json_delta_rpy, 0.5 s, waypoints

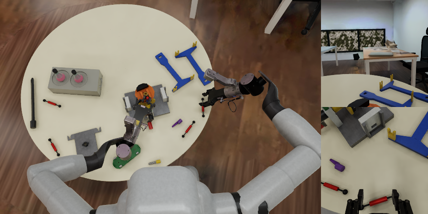R 460 -239 87, 14 63 -77, 88 -44 -20, 51. L 469 30 143, 89 -46 -1, -46 -89 0, 19. Camera 63 -4 1176, 33 -2 -94, -11 -99 -2

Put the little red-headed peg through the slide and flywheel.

{"right": {"position": {"x": -0.7, "y": -0.2, "z": -1.0}, "rotation": {"roll": 0.1, "pitch": 0.1, "yaw": -0.1}}, "left": {"position": {"x": 1.2, "y": -0.3, "z": 81.0}, "rotation": {"roll": 0.0, "pitch": -0.1, "yaw": 0.0}}}
